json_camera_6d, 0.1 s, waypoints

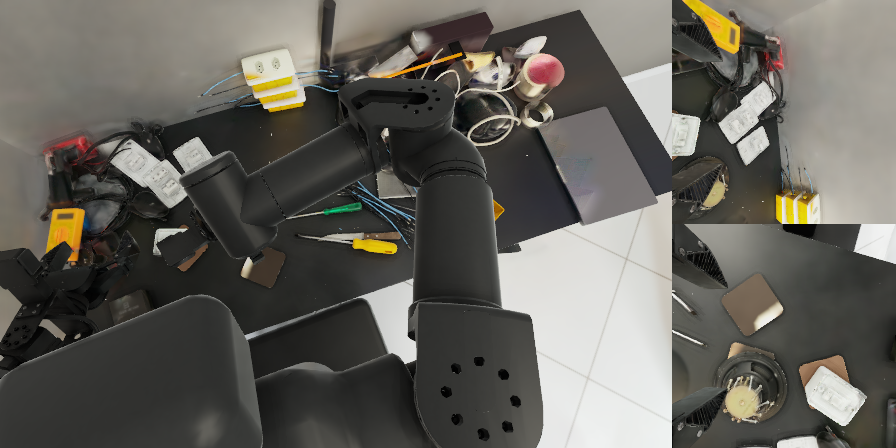R -209 22 778, -14 23 96, -56 -82 12, 106. L -437 19 659, -15 -66 74, 98 -17 5, 108. Camera 887, 0 -25 -97
{"right": {"position": [-0.209, 0.022, 0.778], "rotation": [-0.814, 0.528, -0.242, -0.564, -0.818, 0.116], "gripper": 0.106}, "left": {"position": [-0.437, 0.019, 0.659], "rotation": [-0.096, -0.735, -0.671, 0.984, -0.171, 0.046], "gripper": 0.108}}

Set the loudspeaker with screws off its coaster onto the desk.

{"right": {"position": [-0.226, 0.008, 0.780], "rotation": [-0.926, 0.271, -0.263, -0.314, -0.939, 0.139], "gripper": 0.105}, "left": {"position": [-0.437, 0.019, 0.659], "rotation": [-0.096, -0.735, -0.671, 0.984, -0.171, 0.046], "gripper": 0.108}}
